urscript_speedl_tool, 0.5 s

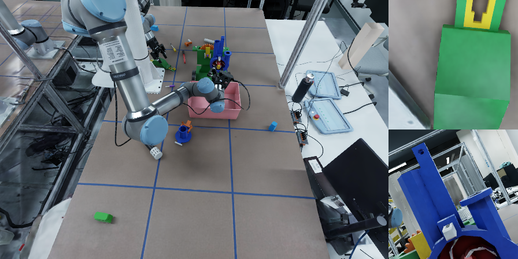R 147 792 1006, 9 -1 100, 89 44 -7, 46. L -240 960 1325, 46 84 -29, 45 6 89, 72. Camera 1012, 0 82 57, 100 0 0

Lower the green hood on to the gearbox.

speedl(in_tool([0.000, 0.000, 0.000, 0.00, 0.00, 0.00]), a=5) # right
rq_move(125) # right
speedl(in_tool([0.000, 0.000, 0.001, 0.00, 0.01, 0.01]), a=5) # left
rq_move(45) # left
